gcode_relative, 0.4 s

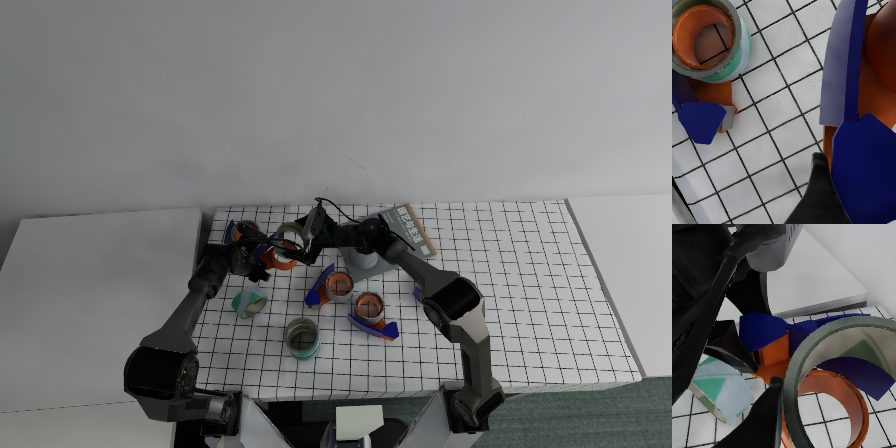R 388 125 211, 21 89 -41, 97 -24 -2, 90. L 337 235 157, 36 -10 -93, -50 -86 -11, 43. Camera -95 20 1066, 52 -1 -85, -1 -100 0

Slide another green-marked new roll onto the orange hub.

T1 G91 G1 X-1.5 Y6.4 Z-15.9 A-0.7 B0.8 C0.5 S49.7
T2 G91 G1 X0.0 Y0.0 Z0.0 A0.0 B0.1 C0.0 S0.0
